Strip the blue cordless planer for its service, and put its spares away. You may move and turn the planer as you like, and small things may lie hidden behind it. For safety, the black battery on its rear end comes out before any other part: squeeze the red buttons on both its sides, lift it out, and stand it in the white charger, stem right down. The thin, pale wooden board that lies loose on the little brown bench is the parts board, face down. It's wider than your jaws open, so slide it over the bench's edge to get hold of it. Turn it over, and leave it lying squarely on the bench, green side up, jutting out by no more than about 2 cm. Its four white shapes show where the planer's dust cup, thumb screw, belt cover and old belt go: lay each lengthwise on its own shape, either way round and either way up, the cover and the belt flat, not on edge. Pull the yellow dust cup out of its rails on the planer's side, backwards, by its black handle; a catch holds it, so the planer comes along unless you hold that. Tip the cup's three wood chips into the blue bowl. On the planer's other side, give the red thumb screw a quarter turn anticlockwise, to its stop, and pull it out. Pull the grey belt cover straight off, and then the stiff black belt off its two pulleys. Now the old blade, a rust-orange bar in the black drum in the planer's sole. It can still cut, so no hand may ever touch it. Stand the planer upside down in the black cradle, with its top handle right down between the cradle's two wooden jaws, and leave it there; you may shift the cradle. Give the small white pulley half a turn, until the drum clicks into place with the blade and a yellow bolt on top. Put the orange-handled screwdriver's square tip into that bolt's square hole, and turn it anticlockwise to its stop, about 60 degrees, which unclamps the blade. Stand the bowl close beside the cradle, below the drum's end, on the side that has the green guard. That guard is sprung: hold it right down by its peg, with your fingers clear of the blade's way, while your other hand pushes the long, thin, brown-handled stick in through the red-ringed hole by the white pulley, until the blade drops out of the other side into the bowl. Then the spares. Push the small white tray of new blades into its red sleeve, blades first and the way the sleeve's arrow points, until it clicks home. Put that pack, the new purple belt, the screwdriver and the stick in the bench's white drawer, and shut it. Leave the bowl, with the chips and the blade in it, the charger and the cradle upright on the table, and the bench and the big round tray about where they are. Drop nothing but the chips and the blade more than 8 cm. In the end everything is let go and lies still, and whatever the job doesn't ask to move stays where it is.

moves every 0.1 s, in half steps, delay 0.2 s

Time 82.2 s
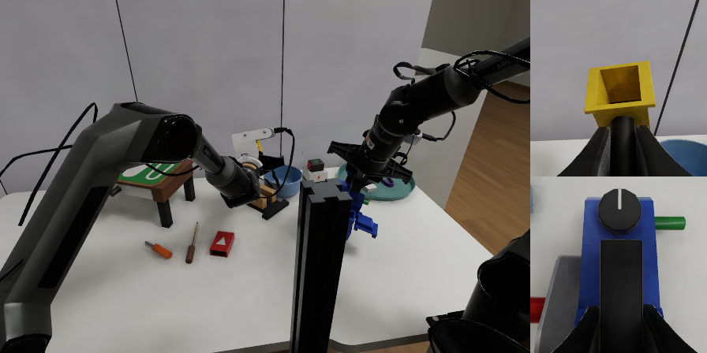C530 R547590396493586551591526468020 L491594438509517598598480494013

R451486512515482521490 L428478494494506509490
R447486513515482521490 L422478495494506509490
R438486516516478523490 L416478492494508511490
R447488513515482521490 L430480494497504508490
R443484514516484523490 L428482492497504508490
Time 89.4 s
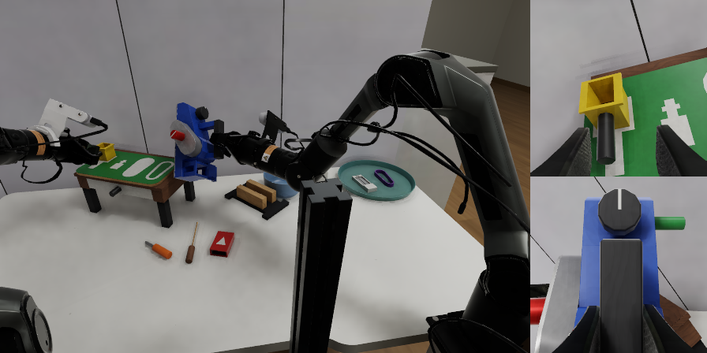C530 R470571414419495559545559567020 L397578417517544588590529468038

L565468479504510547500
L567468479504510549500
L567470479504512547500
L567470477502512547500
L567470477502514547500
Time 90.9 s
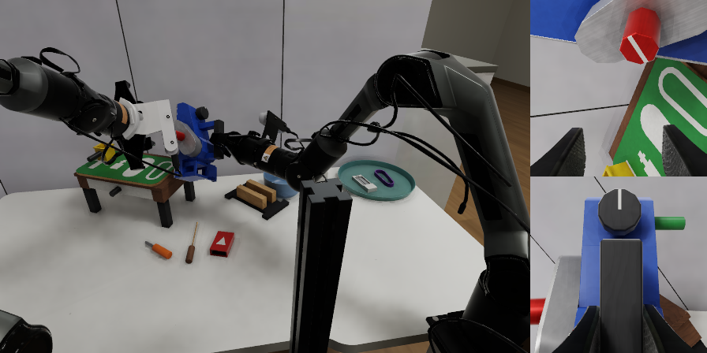C530 R470571414419495559545559567020 L439564403505554584516583446041

L540480491493520519500
L529480495496514513500
L525482496498512512500
L523484496498512510500
L525486496498512510500
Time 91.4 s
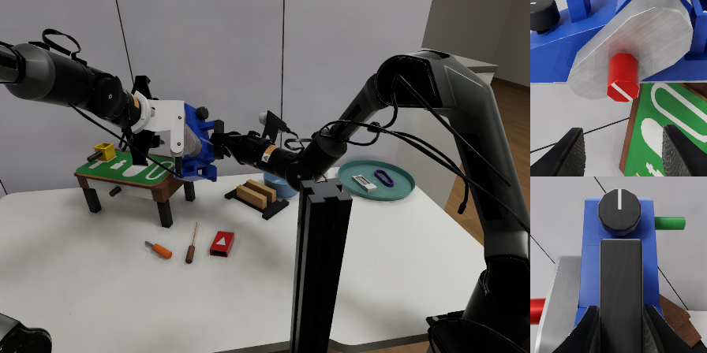C530 R470571414419495559545559567020 L445563401508559580500580440041

L525486496497512508500
L525488496497512508500
L523488496497512508500
L521490498497510508500
L514492498499506506500
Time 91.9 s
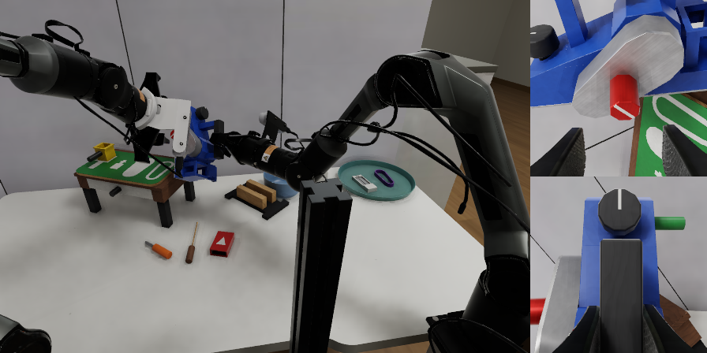C530 R470571414419495559545559567020 L449562400510562578491579439041

L510494500
L506496501
L506496501
L506496501
L504496501
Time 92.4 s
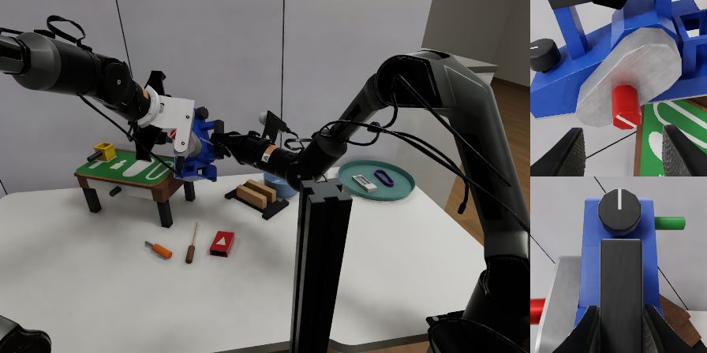C530 R470571414419495559545559567020 L450562400511563577487578439041

L504496503
L502496502
hold
hold
hold
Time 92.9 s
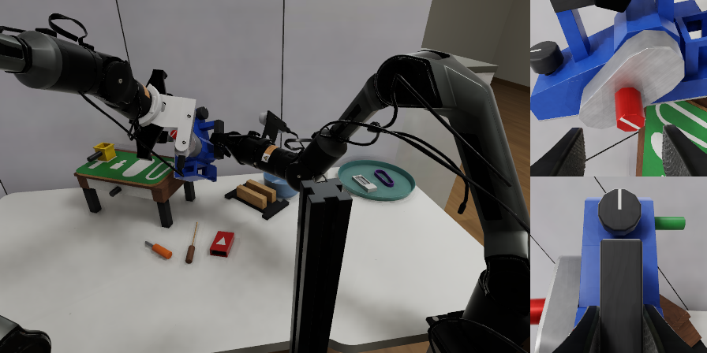C530 R470571414419495559545559567020 L451561400511563577487578439041

hold
L500514512500498498500
L500524522499498496500
L501528529
L500518524503498496500
L498510522505498495500
L496506522505496497500
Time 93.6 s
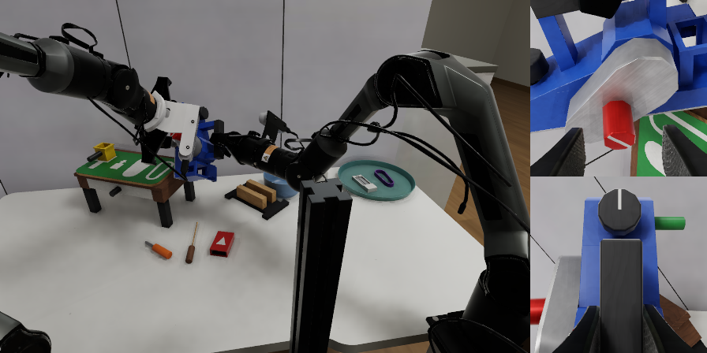C530 R470571414419495559545559567020 L452565402511564576486577437041

L496506522
L497506520
L497504520
L497504520
L497502516
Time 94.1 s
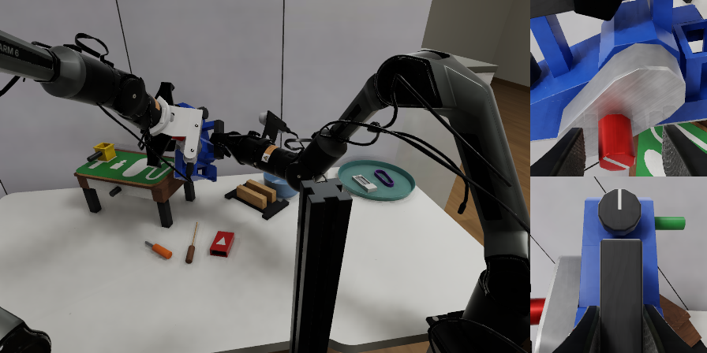C530 R470571414419495559545559567020 L452568406511564576488577437041

L498498512
L497496508
L495494507
L495494505
L495494505
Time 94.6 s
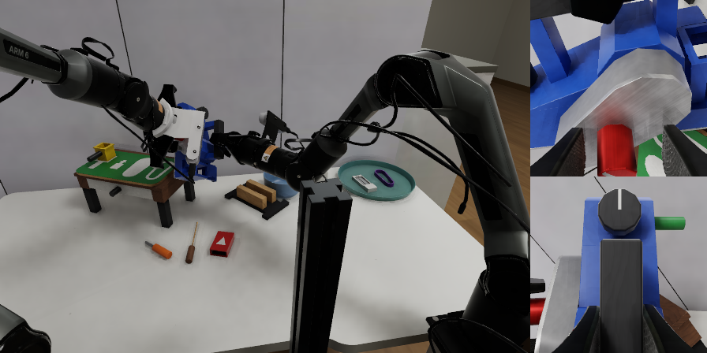C530 R470571414419495559545559567020 L453570408511564576488577437041

L495494505
L495496503
L495496503
L498498502
hold
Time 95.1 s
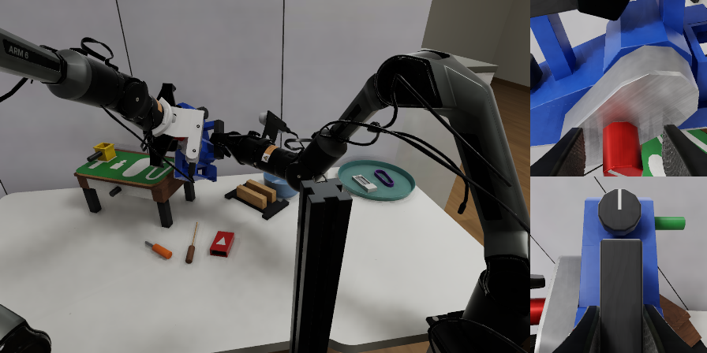C530 R470571414419495559545559567020 L452569408511563577489578438041

hold
hold
L500500500500500498460
L500500500500500498460
L500500500500500498472
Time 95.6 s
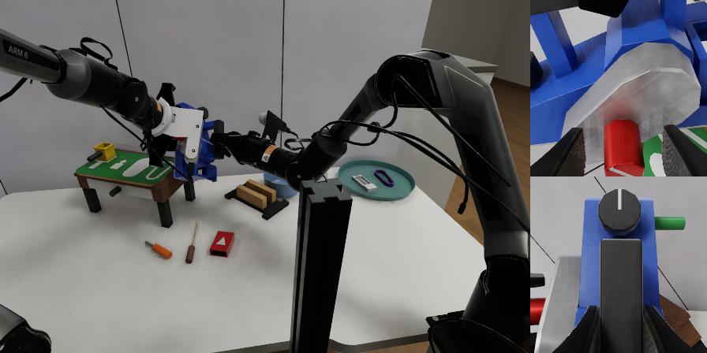C530 R470571414419495559545559567020 L452569408511563577488578438041

L500502498498500500482
L500502498498500500482
L500500498500500500482
hold
hold
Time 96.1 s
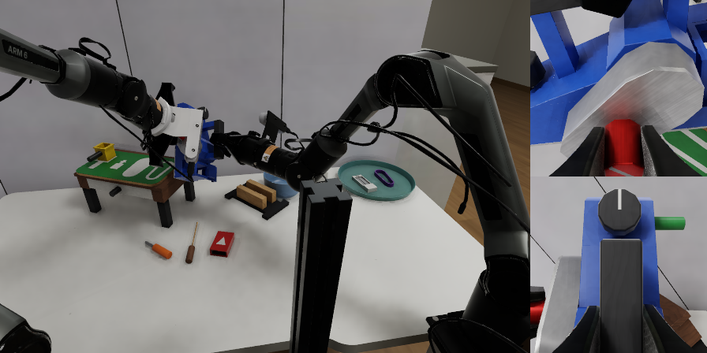C530 R470571414419495559545559567020 L452569408512562577489578439019

hold
hold
L500502498492492490490
L500502498485482479490
L500502498479476470490
L500502498476472465490
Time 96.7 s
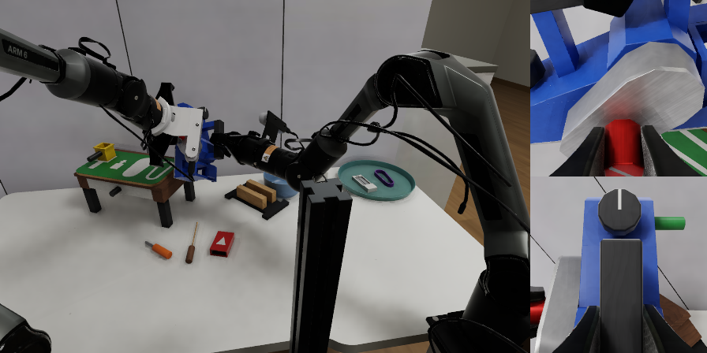C530 R470571414419495559545559567020 L452569408512563577490578438018

L500502498476470465490
L502502498476470465490
L502504498476470465490
L500504498474472465490
L500502498474472463490
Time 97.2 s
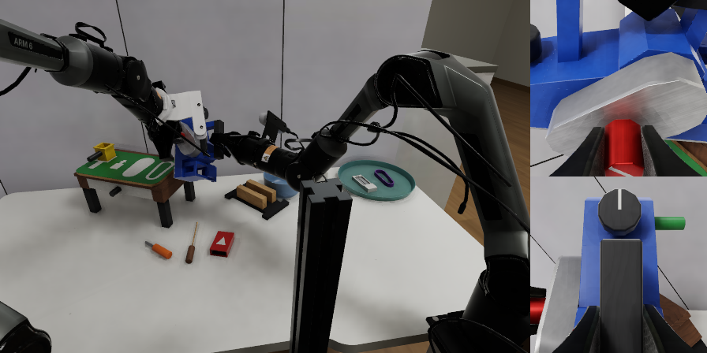C530 R470571414419495559545559567020 L452569408512572569520566428018

L503502496474472463490
L503504496476470465490
L503502496476470465490
L503502496476470465490
L503502496474472465490
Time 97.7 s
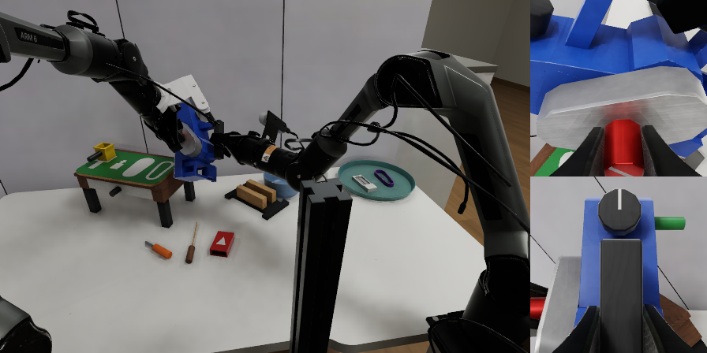C530 R470571414419495559545559567020 L452568408517579559548546426018

L503502496474472463490
L505502497474472463490
L505502497474472463490
L505502495476472465490
L505502495476472465490
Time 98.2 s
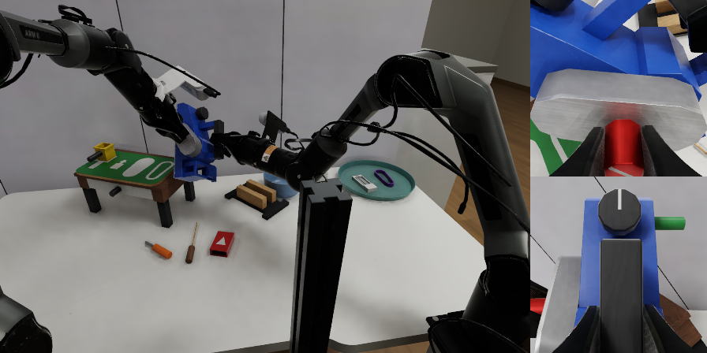C530 R470571414419495559545559567020 L452568409523583551569523431018

L505502495474472465490
L505502495474472465490
L507502495474472463490
L507500495474474463490
L507500495474474463490
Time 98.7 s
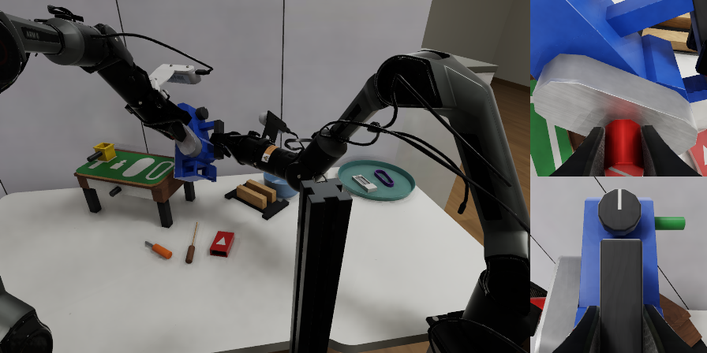C530 R470571414419495559545559567020 L452568409533584543585493448018

L507502495482484475490
L507502495488492486490
L498492486497500495490
L490484474498504500490
L484476465499506504490
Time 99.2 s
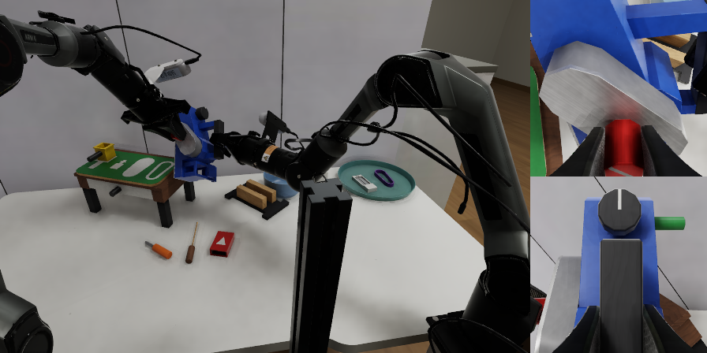C530 R470571414419495559545559567020 L452568409541582540589474462018

L479472460501508504490
L485480469501508504490
L493488481502506502490
L500494488
L500496490
